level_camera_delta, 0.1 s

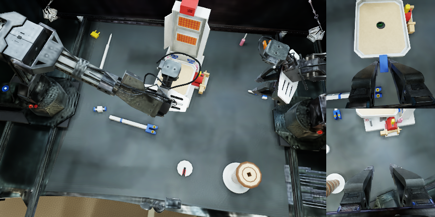R 285 591 314, -48 85 22, 42 0 91, 32. L 23 693 326, 19 82 54, 95 0 -32, 16. Camera 802, 1 93 38, 100 -1 0

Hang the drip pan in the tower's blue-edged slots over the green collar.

R500500500500500500501 L501501505500500500484
